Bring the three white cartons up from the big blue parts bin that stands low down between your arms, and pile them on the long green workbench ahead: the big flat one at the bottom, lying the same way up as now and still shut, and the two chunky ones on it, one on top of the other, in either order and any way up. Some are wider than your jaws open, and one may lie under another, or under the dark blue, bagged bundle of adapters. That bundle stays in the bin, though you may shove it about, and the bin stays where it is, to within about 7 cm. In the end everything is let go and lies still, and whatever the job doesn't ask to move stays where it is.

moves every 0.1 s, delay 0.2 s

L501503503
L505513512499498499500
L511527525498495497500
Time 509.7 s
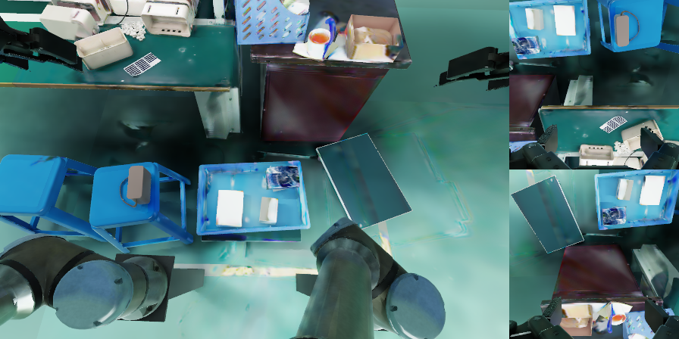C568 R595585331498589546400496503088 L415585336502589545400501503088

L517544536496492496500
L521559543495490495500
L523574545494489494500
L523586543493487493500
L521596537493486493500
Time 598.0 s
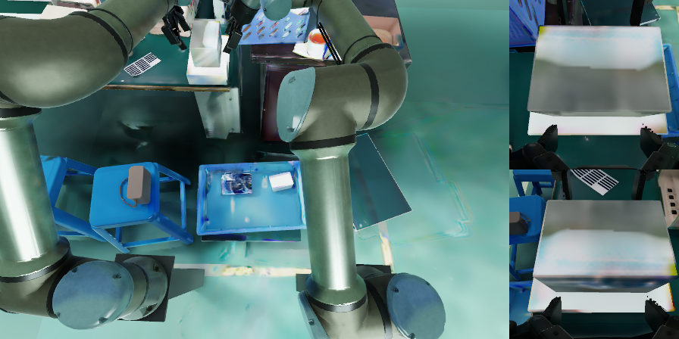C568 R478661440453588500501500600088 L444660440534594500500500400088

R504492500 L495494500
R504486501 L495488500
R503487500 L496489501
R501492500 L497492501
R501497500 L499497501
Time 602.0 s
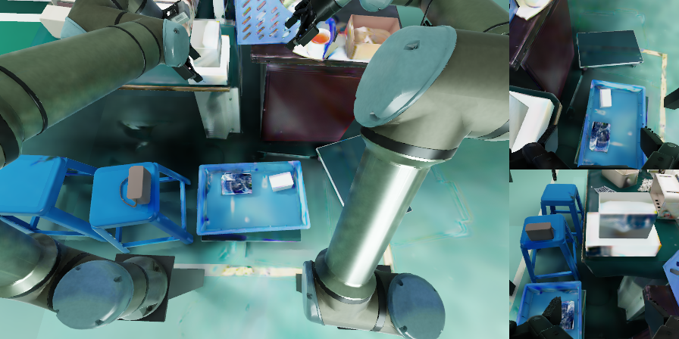C568 R527640422436577500501500600088 L465639381549587506521495402088

L504501469499498498500
L502501486
L501501496
hold
hold
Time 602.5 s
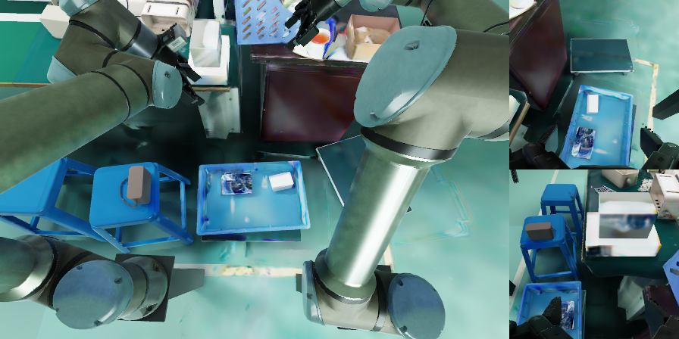C568 R527640422436577500501500600088 L466639367552585506524492403088

hold
L502502502
L507505508
L514511518499500501500
L522518529
L530526537499500502500
L537535544499501503500
L545544548499501503500
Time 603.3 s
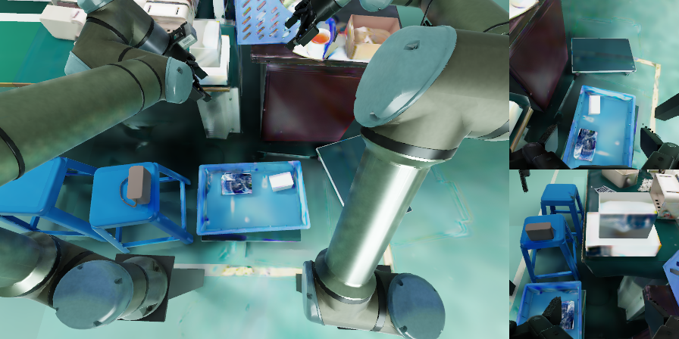C568 R527640422436577500501500600088 L473645376551586506524492403088

L551554551499501503500
L558565551499500503500
L563577549499500504500
L568589544500500504500
L570600537500501504500
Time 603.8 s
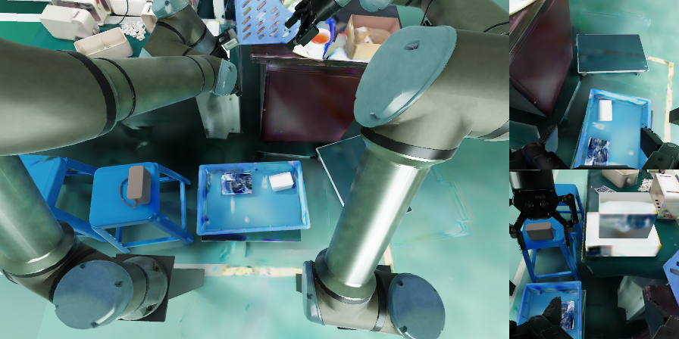C568 R527640422436577500501500600088 L496669398547588504524492403088

L571610529500501504500
L569619520500501504500
L567625509500500504500
L562631498500500504500
L555632487501500504500
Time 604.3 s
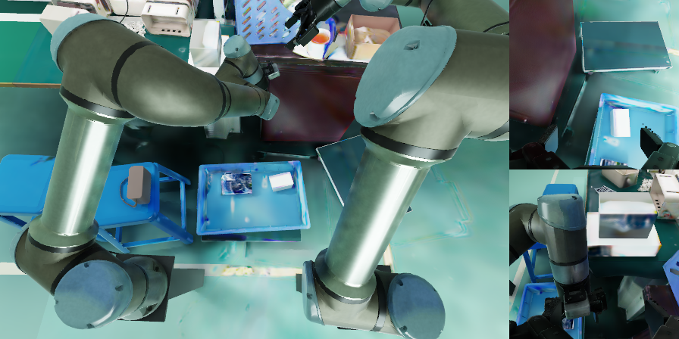C568 R527640422436577500501500600088 L527718411541591504523494403088

L546634477501500504500
L538630468501500503500
L529624462501500503500
L520617458
L512609455501500502500
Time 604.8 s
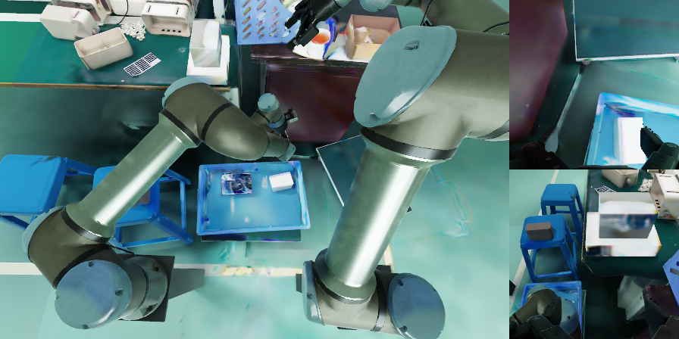C568 R527640422436577500501500600088 L548776401537593506524497403088

L505598455501500502500
L500584457
L496571462
L494557467501500501500
L494542475
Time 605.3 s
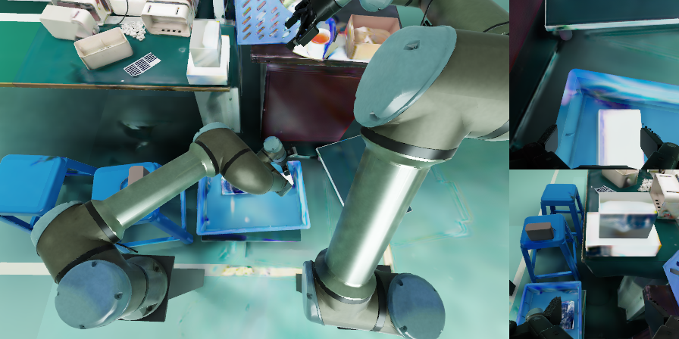C568 R527640422436577500501500600088 L551818382534594507524499403088

L495525484
L497511493
L499504497
L500502499
L500502499
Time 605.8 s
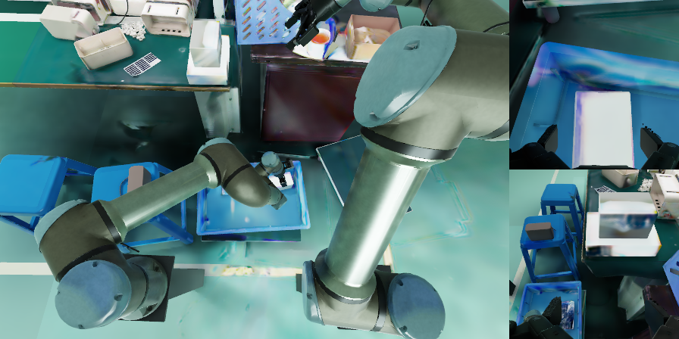C568 R527640422436577500501500600088 L549828376534594508524500403088

L499502498
L499502498
L499502499
hold
hold
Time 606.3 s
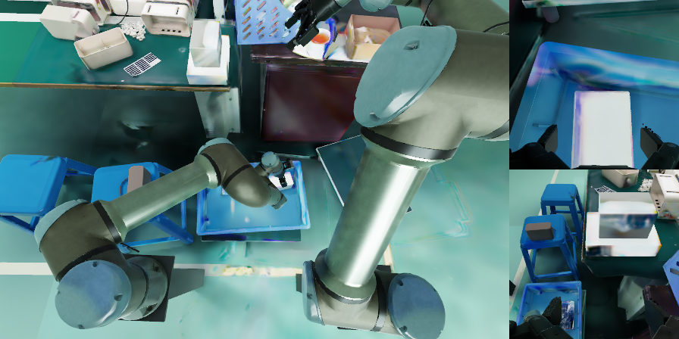C568 R527640422436577500501500600088 L549829376534594508524500403088

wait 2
L498502498
L496504497
L494506495
L494506495
L495510496
L498514499
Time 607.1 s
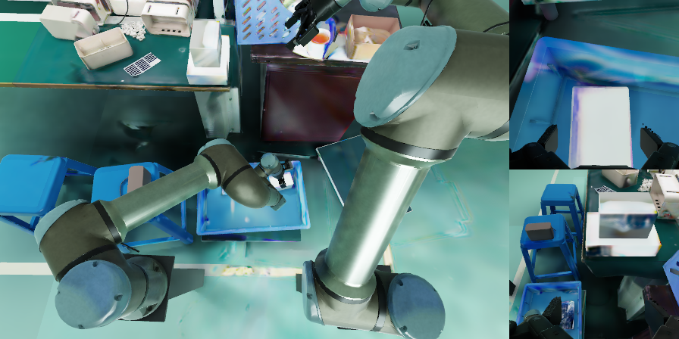C568 R527640422436577500501500600088 L548830374533594508524500403088

L500517500
L500517500
L499512500
L500512500
L500513500
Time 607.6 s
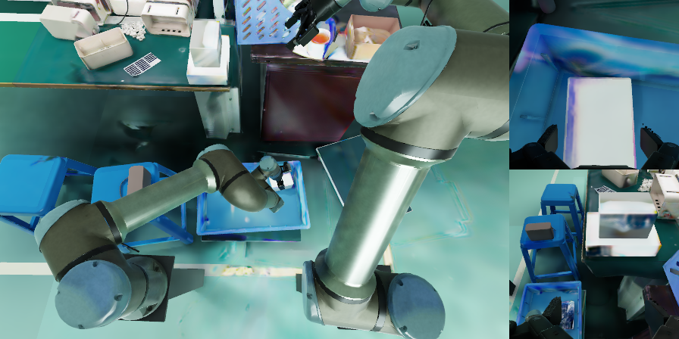C568 R527640422436577500501500600088 L547837374533594508524500403088

L500517500
L499517500
L500512500
L500506500500500500471
L500501500500500500471
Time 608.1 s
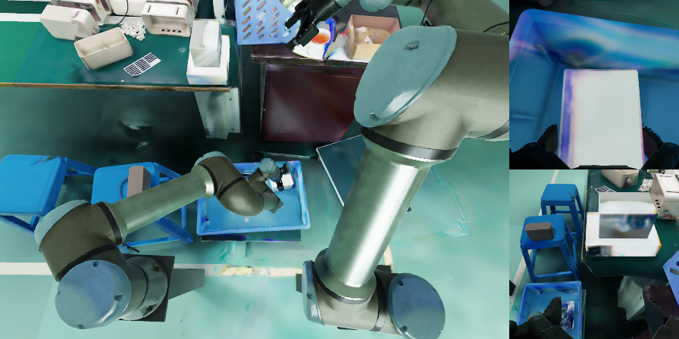C568 R527640422436577500501500600088 L547843374533594508524500403088

L500500500500500500471
L499499500500500500483
L501498501500500500484
L501498501500500500484
L500499500500500500484
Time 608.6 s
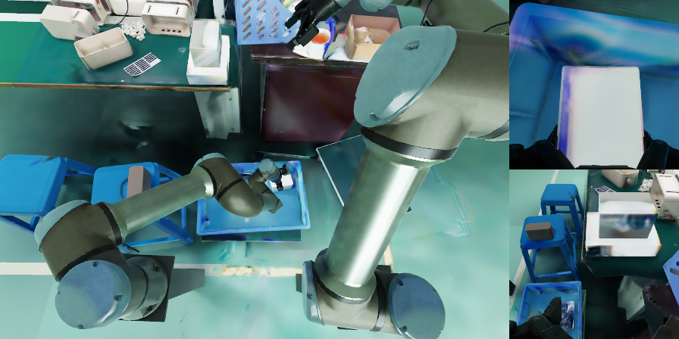C568 R527640422436577500501500600088 L547843374533594508524500403075

L502498501
L502499502
hold
hold
L498496498
L498489499
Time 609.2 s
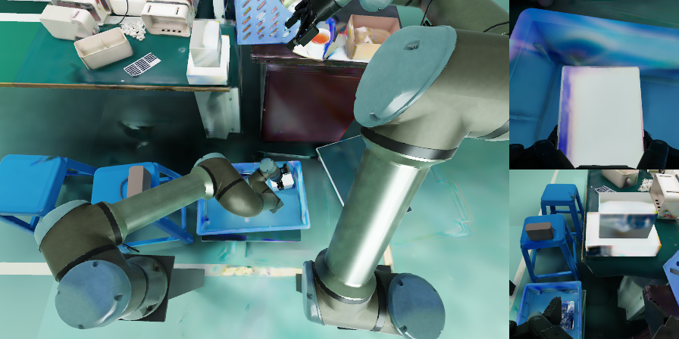C568 R527640422436577500501500600088 L548843374534594508524500403075

L500483500
L503484502
L502486502
L501485502
L501482502
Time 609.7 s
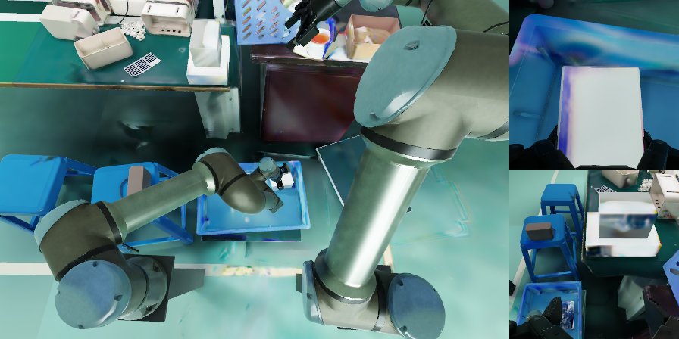C568 R527640422436577500501500600088 L547838373533594508524500403075

L501485502
L502485502
L502485501
L502482501
L502486502
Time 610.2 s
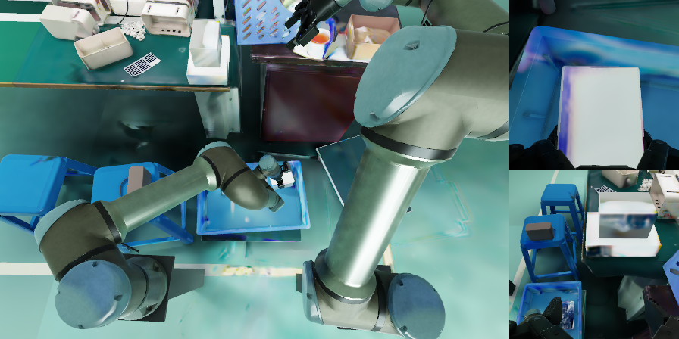C568 R527640422436577500501500600088 L547832374533594508524500403075

L502485502
L502485501
L501481501
L502486502
L502485502
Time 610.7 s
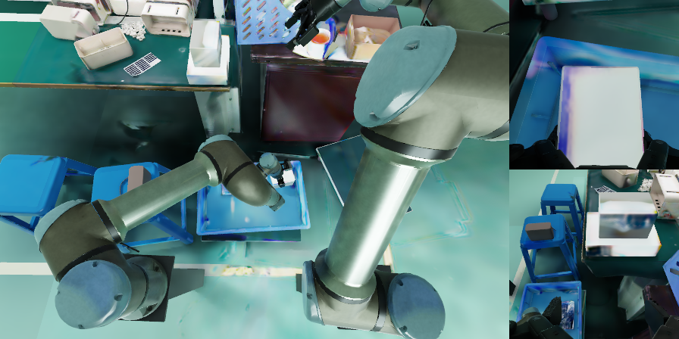C568 R527640422436577500501500600088 L547825373533594508524500403075

L502485502
L501481501
L502486502
L501492501
L502497502
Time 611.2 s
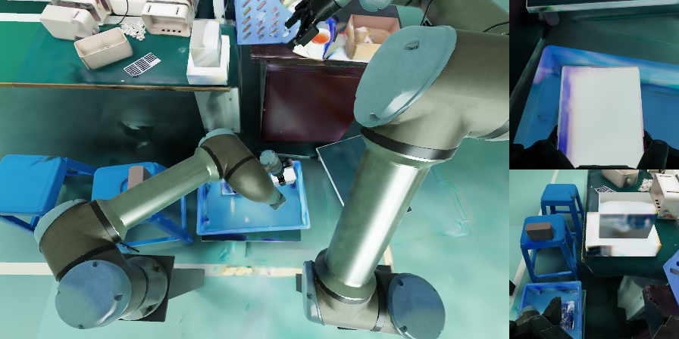C568 R527640422436577500501500600088 L547819373533594508524500403075

L501498501
L502498502
L502498502
L501499501
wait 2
L502496502
L505487506500499500490
L510472511500497501490
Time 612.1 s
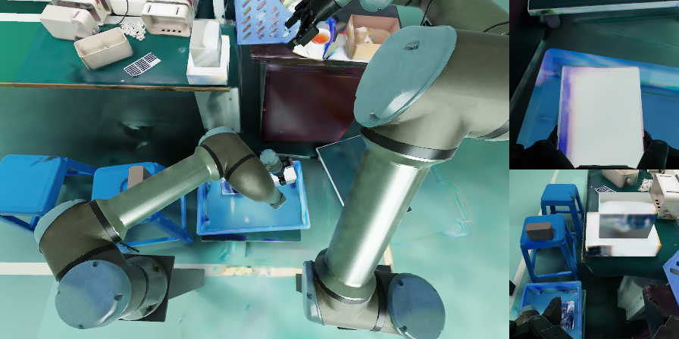C568 R527640422436577500501500600088 L547818374533594508524500403075

L514457516499495501490
L518441519499494501490
L521427521499494500490
L520414522499493501490
L519403521499492501490
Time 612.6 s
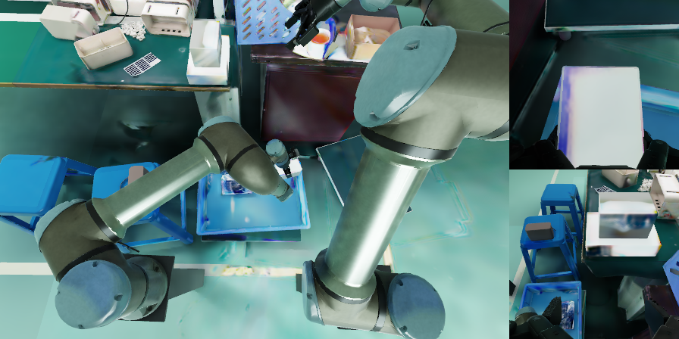C568 R527640422436577500501500600088 L553798381532594510530499405075

L514392519499491501490
L509384514499490500490
L502379508499490500490
L493376502499489500490
L484375496499489501490
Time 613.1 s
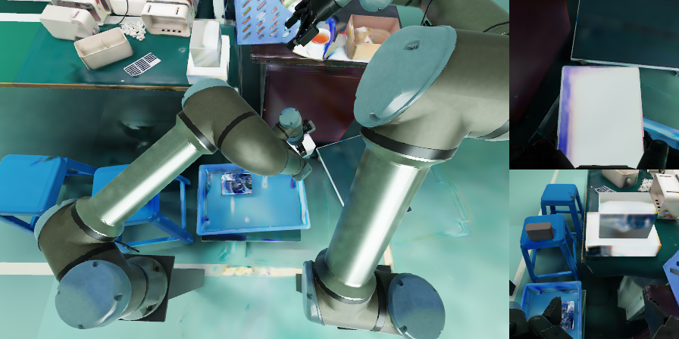C568 R527640422436577500501500600088 L559749389530595512544498410075

L476376489499488501490
L469381483499488501490
L461388477500489500490
L456397471500489500490
L451406467500490500490
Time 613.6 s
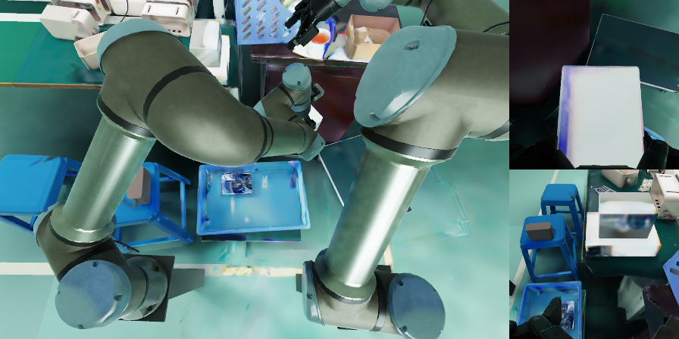C568 R527640422436577500501500600088 L548695384526595516559497419075

L448417464499489500490
L447428463499491500490
L447440463499491500490
L450450465500492500490
L453460468500492500490
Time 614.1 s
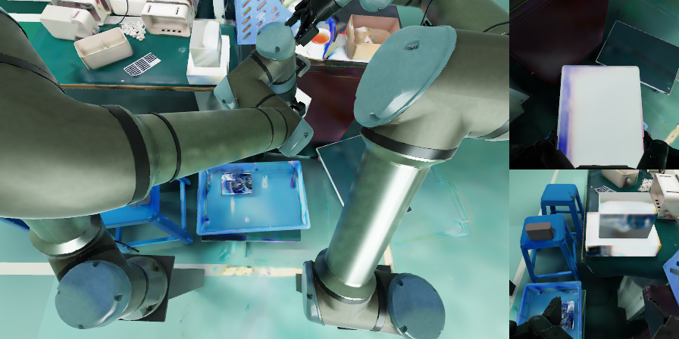C568 R527640422436577500501500600088 L525658368523595519571497429075

L460469472500493500490
L468478477500495500490
L476485483500496500490
L485493489
L494497495
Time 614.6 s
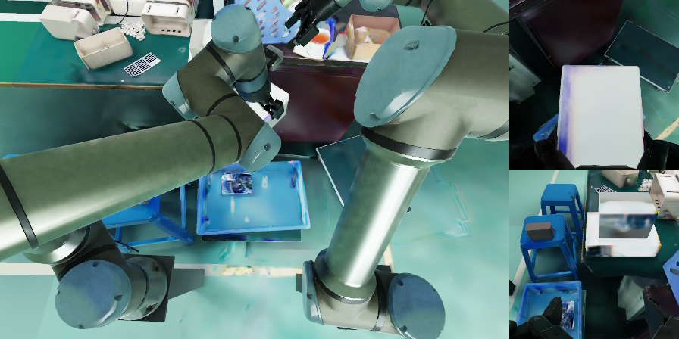C568 R527640422436577500501500600088 L507643356521595522578497437075

L498501498
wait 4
L500499506500499500490
L499495523500495500490
L495489548501490501490
L488485573501485501490
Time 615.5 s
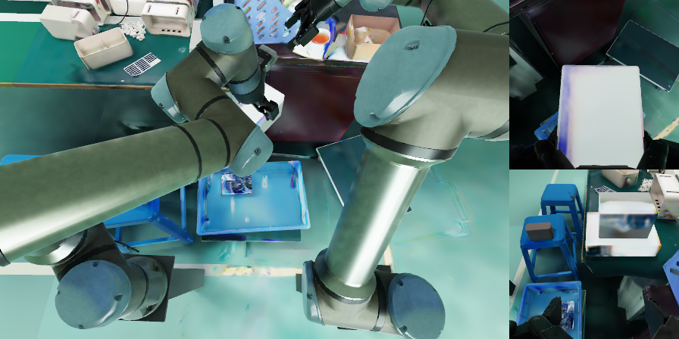C568 R527640422436577500501500600088 L506642357521595522579497439075

L478482592501481501490
L466483605501478500490
L453485611502476500490
L441488611502475501490
L432492604502476501490
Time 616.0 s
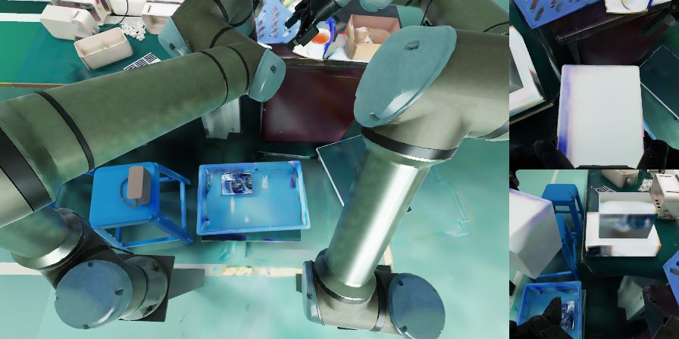C568 R527640422436577500501500600088 L495634398513595529593498464075

L429495593501478501490
L431499576501481500490
L443500557501485500490
L462502535501491500490
L483502515500496501490
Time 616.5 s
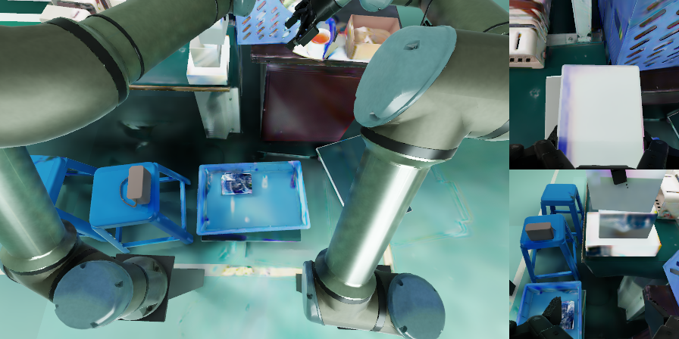C568 R527640422436577500501500600088 L465631437502594534600499496075

L495502504
hold
hold
hold
hold
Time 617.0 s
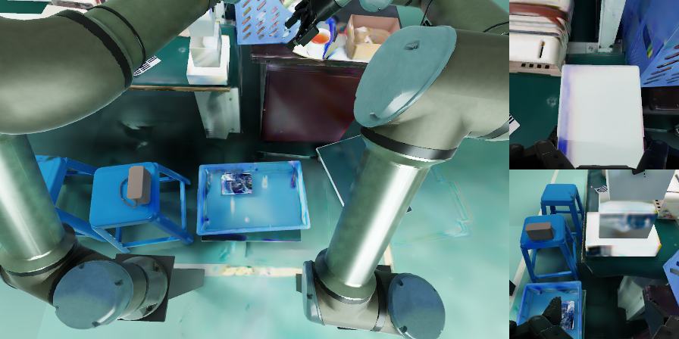C568 R527640422436577500501500600088 L460632441500594534600500500075

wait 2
L500502499
L500504498
L500506497
L501506497
L501504498
L501503498
L500502498
L500502498
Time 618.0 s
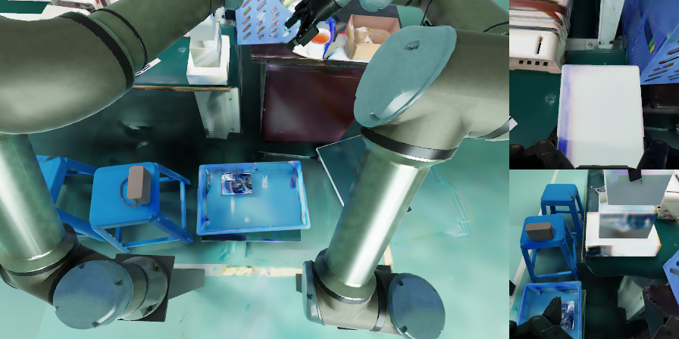C568 R527640422436577500501500600088 L461635440500594534600500500075

L500500499
L500500499
L500501498
L500501498
L500500499
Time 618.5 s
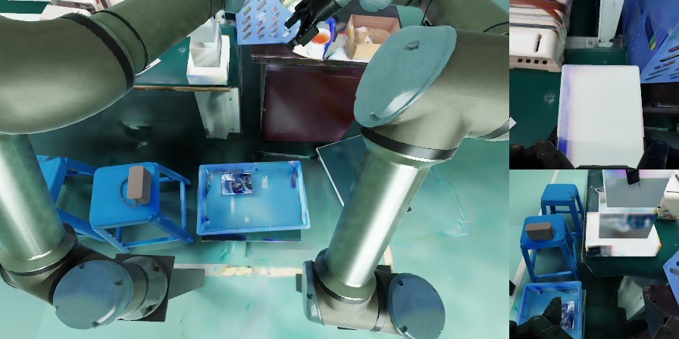C568 R527640422436577500501500600088 L461636440500594534600500500075

L499500500
L499501500
L499502499
L500502499
hold
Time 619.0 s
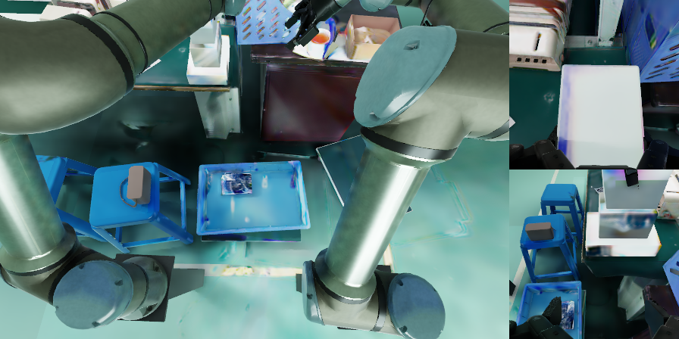C568 R527640422436577500501500600088 L461637439500594534600500500075

L500500500
L499502500
L499502500
hold
hold
hold
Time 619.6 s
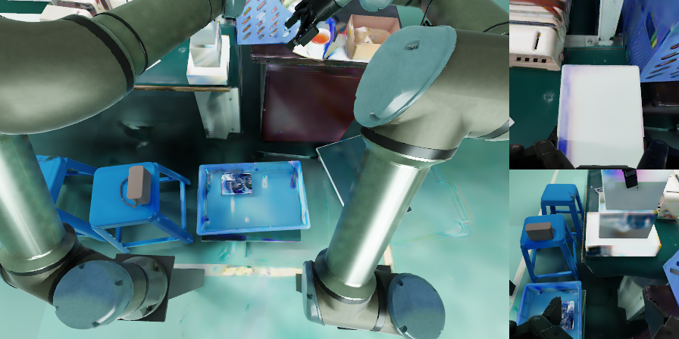C568 R527640422436577500501500600088 L461638439500594534600500500075

hold
L500501500500500500514
L500500500500500500514
L500500500500500500514
L500500500500500500508
hold
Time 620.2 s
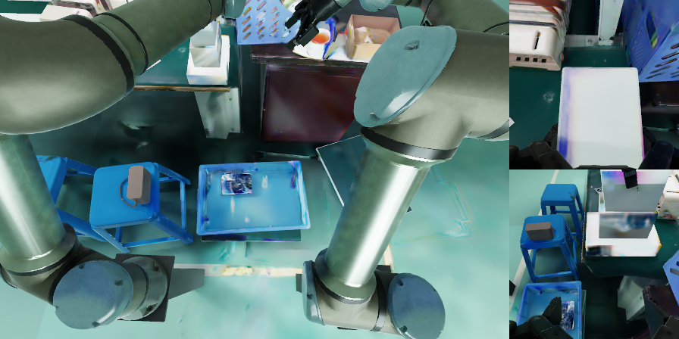C568 R527640422436577500501500600088 L461638439500594534600500500088

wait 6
L500494500
L500488500
L500486500
L500483500
L500483500
L500480500
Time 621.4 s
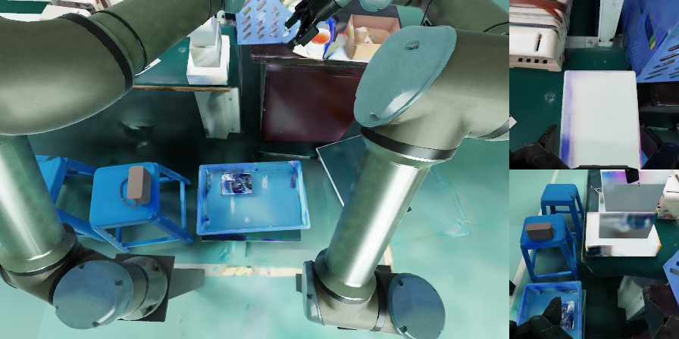C568 R527640422436577500501500600088 L461635439500594534600500500088

L500480500
L500482500
L500483498
L500483494
L500482492
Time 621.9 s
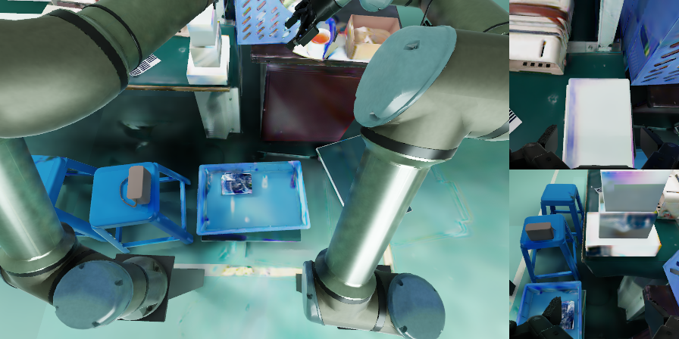C568 R527640422436577500501500600088 L461628439500594534600500500088

L501482491
L501484491
L501489494
L501494497
L501498499
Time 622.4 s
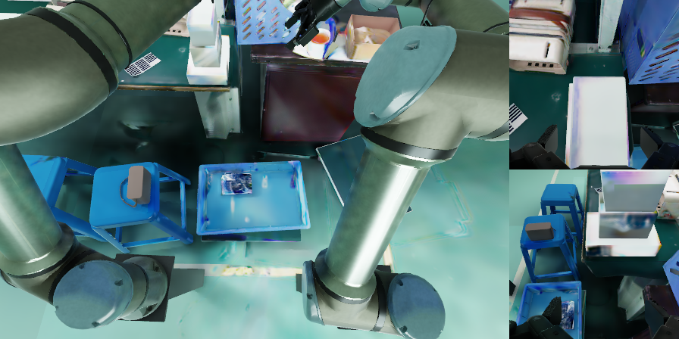C568 R527640422436577500501500600088 L460621436500594534600500500088

L501498499
hold
hold
hold
hold
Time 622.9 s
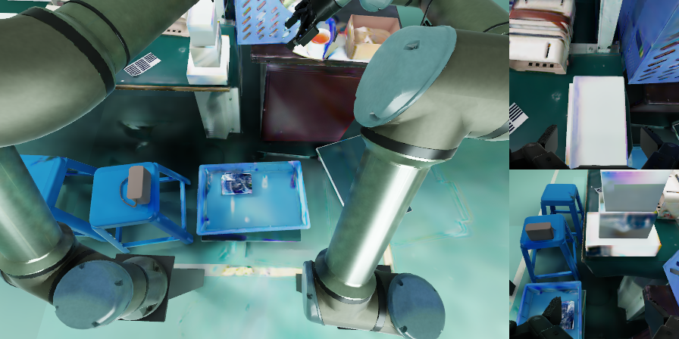C568 R527640422436577500501500600088 L461621435500594534600500500088

hold
hold
hold
hold
hold
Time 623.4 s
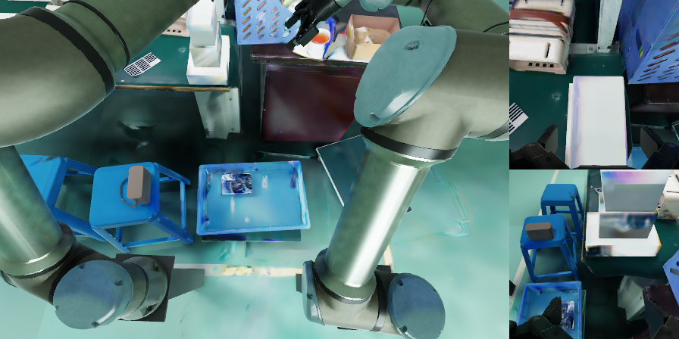C568 R527640422436577500501500600088 L461621435500594534600500500088

hold
hold
hold
hold
hold
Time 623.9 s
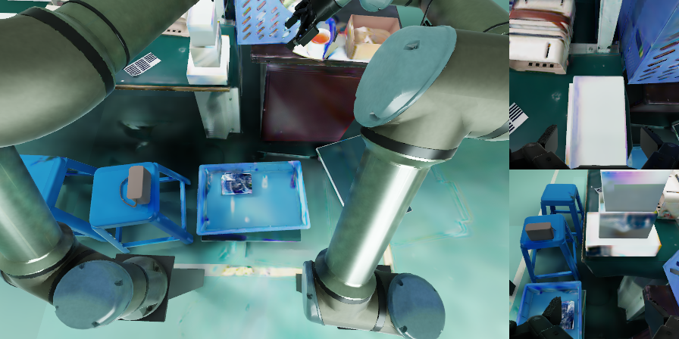C568 R527640422436577500501500600088 L461621435500594534600500500088

done
